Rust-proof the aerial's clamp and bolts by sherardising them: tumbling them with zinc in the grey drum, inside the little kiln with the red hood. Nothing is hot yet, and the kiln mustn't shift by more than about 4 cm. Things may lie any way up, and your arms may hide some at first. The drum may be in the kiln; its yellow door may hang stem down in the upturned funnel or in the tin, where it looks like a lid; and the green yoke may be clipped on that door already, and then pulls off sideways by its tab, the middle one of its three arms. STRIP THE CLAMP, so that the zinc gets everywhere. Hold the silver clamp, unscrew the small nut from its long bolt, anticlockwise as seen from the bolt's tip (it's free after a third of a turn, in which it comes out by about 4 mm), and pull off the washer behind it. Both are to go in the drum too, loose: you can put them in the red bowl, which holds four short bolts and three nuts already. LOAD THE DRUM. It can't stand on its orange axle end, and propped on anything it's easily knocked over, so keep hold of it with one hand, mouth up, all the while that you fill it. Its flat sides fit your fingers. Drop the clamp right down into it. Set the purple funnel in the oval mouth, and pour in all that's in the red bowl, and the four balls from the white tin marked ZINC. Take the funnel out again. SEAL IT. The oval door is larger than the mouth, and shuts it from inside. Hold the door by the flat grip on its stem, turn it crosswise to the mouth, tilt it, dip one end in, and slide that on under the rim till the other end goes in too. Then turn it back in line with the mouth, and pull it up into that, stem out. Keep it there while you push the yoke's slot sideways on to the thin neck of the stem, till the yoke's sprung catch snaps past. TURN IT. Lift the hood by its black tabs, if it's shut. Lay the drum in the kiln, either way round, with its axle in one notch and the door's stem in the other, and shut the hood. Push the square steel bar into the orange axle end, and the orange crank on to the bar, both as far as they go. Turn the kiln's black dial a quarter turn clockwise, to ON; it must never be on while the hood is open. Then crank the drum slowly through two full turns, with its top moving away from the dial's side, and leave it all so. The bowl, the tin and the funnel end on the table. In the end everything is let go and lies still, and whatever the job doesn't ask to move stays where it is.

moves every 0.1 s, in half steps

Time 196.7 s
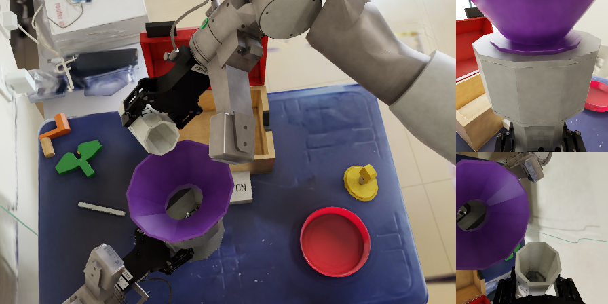C569 R470660322439575475423436494046e574623293 L482715302571516569569500428054e429695175

R488510501508492497490
R486508497506492499490
R488508499504492498490e484472496
R488508499504494498490e484468496
R494508503506494497490
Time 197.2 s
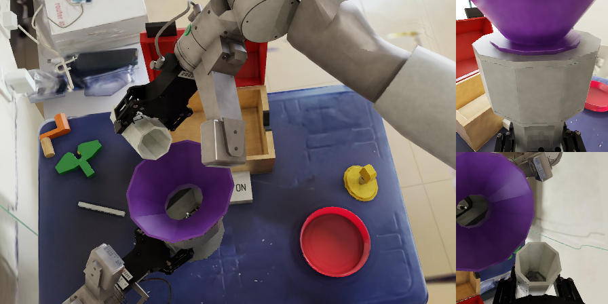C569 R467663322442578475423438486046e569619293 L482715302571516568569500428054e429695175

R492504499504494500490
R494502499
Re498490498
Re498488498
hold
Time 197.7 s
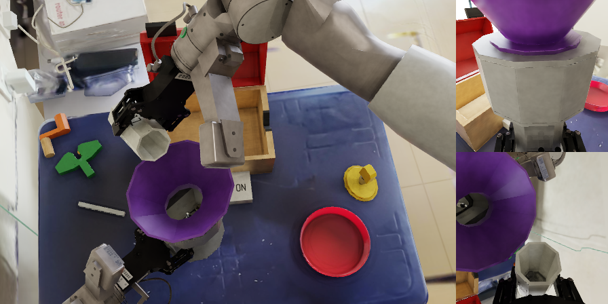C569 R466664322443578475423438484046e569618293 L482715302571516568569500428054e429695175

hold
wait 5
R500500500506502503490
R500500500510502505490
R504496498517500512490
R506496499524500518490
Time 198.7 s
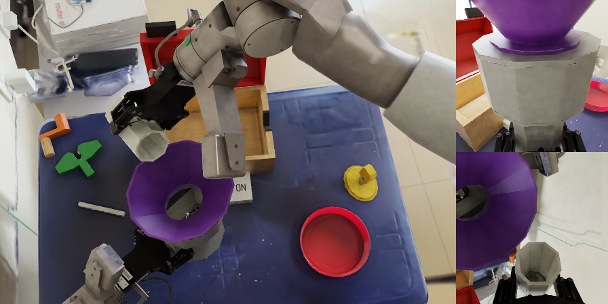C569 R465663322437576484427435477046e574619293 L482715302571516568569500428054e429695175

R509498493524500520490
R507498489522498520490
R507498489520498518490
R507500491520500518490
R507500491522500518490
